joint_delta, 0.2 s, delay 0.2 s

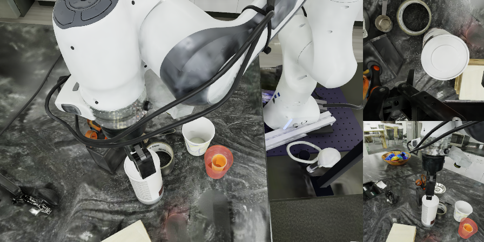R joints 20 6 13 -96 -2 102 5, 503 318 220, -1 -1 -100, -46 89 0, 88. Camera 426 573 722, -4 -55 -83, -100 7 0

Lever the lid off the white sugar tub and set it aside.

R499484500437503549499500
